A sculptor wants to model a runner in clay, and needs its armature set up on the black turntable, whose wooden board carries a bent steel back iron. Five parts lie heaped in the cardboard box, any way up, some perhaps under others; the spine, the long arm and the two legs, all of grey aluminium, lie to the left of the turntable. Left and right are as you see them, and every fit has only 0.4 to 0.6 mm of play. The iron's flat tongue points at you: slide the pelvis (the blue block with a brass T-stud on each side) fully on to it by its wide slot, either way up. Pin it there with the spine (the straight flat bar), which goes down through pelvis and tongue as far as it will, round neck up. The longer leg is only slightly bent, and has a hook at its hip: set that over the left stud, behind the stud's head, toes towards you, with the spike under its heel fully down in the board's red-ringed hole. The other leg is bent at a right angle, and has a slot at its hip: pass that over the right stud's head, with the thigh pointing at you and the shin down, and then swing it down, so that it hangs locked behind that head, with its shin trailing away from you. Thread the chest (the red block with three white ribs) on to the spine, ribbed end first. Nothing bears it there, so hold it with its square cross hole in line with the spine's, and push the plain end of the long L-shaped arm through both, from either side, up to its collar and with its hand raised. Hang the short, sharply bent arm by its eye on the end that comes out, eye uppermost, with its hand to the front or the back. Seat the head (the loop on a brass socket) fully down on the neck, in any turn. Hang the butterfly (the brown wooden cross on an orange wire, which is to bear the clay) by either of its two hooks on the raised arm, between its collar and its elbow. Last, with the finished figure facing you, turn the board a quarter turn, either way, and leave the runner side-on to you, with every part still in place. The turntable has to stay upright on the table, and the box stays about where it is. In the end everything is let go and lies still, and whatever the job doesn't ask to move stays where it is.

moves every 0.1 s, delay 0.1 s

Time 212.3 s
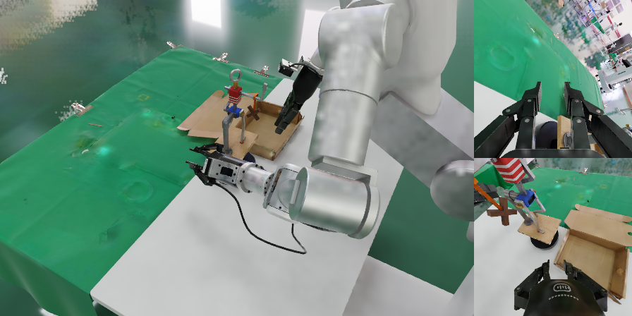C543 R538725527458590491503512599040e635633556 L471708474437535569472573438031e538629364

done
